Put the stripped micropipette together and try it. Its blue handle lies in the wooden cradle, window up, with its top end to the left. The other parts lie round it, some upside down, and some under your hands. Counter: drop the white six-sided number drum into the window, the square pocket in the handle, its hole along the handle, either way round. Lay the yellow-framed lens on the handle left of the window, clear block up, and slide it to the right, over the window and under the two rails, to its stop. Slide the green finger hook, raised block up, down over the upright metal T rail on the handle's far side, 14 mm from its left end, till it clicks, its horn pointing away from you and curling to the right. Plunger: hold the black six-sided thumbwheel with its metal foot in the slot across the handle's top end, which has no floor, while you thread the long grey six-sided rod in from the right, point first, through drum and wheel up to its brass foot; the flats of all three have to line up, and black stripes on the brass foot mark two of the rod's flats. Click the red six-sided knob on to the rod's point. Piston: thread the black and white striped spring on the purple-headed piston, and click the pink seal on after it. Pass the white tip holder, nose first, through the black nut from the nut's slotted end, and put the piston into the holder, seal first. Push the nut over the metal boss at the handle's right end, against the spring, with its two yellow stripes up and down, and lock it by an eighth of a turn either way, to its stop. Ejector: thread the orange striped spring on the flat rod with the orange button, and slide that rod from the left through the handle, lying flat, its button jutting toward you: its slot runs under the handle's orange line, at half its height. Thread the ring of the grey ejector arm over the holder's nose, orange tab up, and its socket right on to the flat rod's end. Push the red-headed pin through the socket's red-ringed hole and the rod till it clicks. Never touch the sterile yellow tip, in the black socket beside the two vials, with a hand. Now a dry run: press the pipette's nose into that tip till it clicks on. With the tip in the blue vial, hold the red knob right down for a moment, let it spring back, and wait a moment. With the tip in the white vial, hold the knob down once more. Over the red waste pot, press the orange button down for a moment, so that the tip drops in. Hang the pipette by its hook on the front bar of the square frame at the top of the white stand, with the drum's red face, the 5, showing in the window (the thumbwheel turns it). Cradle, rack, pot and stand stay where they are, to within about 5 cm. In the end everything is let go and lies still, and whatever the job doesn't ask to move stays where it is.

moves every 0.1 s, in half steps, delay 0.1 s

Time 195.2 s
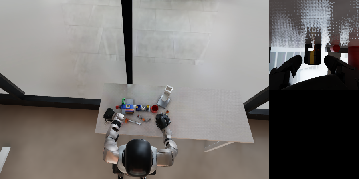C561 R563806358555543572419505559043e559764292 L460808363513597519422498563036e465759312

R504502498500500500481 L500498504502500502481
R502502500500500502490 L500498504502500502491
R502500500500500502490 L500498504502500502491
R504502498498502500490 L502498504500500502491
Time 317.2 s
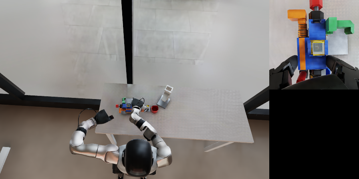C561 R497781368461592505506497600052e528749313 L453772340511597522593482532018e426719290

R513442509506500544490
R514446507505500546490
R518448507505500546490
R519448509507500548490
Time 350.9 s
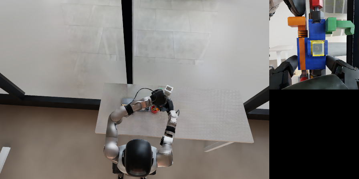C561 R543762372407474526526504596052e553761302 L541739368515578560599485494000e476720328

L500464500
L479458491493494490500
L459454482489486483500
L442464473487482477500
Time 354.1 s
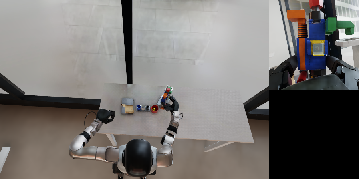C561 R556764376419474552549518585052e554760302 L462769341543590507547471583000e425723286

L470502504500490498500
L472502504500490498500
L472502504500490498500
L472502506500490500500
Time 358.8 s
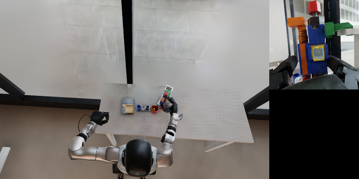C561 R555771375417473549549507587061e555758304 L453772340546588507538473589000e424722284

R498512498496500502508
R498506498498500502506
R498500500500500500505
R500502500498500500505
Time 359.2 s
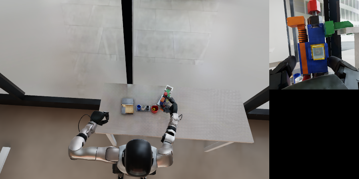C561 R555771375417473549548508587063e555758304 L453772340546588507538473589000e424722284

R500506498498500500505
R508500494498500500505
R517494489500500500505
R529484482500500500505
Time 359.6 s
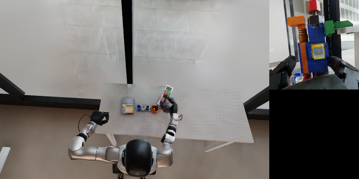C561 R556772374417474549549510587064e555759303 L453772340546588507538473589000e424722284

R537478478
R546474467500496492500
R552474459497494486500
R547482443497490480500
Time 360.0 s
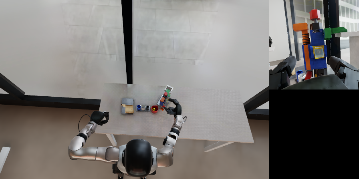C561 R563770370416477549548509587064e558760299 L453772340546588507538473589000e424722284

R534490432497488478500
R530496428497488476500
R512496427497488476500
R498500424497488476500
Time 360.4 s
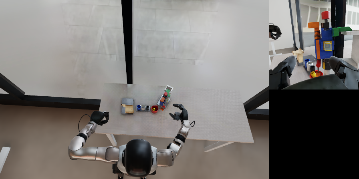C561 R570769358411491544544506590064e563762289 L453772340546588507538473589000e424722284

R488502423497490474500
R474500429499490476500
R467500442499490478500
R467500452497492480500
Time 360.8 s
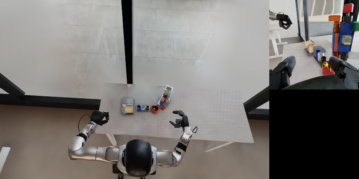C561 R567771345408504538538503592064e563765276 L453772340546588507538473589000e424722284

R476502461497494482500
R484502471497498486500
R487504479497500488500
R489504483497500490500
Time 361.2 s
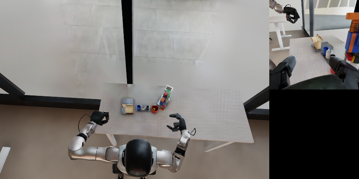C561 R561771338407514533534500594064e562766269 L453772340546588507538473589000e424722284

R491504482498500492500
R493506484498500492500
R493506484496502492500
R493506486496502492500
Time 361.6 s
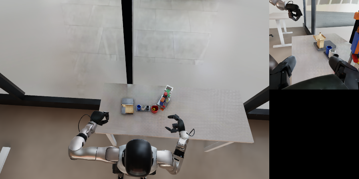C561 R558771336407517532532499595064e561766267 L453772340546588507538473589000e424722284

R493506486498502494500
R499506488
R504506492
R506504494
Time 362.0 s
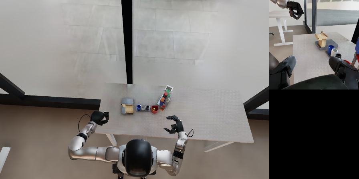C561 R556771335407519531531499595064e560766265 L453772340546588507538473589000e424722284

R508504496
R508504496
R508504494
R508504496
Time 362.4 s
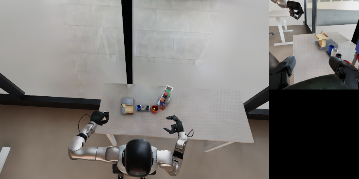C561 R556771334407519531531500595064e560766265 L453772340546588507538473589000e424722284

R506500498
hold
hold
hold
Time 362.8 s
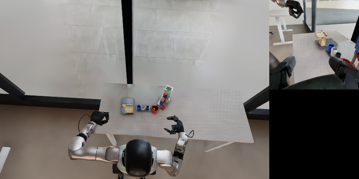C561 R557771334407520532532499595064e560766264 L453772340546588507538473589000e424722284

hold
hold
hold
hold
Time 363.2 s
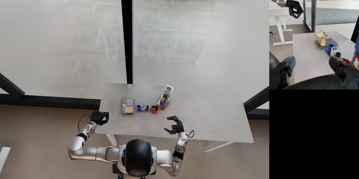C561 R557771334407520532532499595065e560766264 L453772340546588507538473589000e424722284

hold
hold
hold
hold
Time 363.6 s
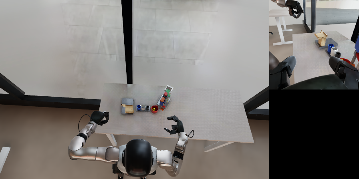C561 R557771334407520532533500595065e560766264 L453772340546588507538473589000e424722284

hold
hold
hold
hold
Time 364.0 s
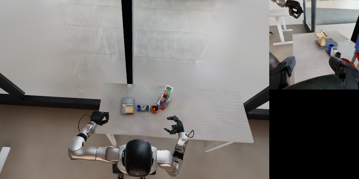C561 R557771334407520532533500595065e560766264 L453772340546588507538473589000e424722284

done
